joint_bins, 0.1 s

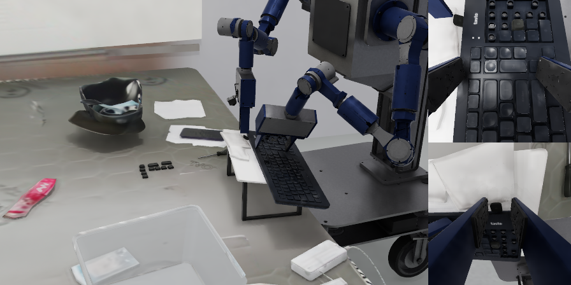R joints -46 120 61 -63 3 110 58, 387 40 179, 4 7 -100, -28 -96 -8, 27. L joints -107 -66 135 -127 -50 85 42, 338 144 158, 1 -59 -81, -96 21 -17, 86. Camera 1057 1640 914, -31 -86 -41, -94 34 0

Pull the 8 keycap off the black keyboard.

125 130 115 123 121 127 133 80 128 128 128 128 128 128 128 255
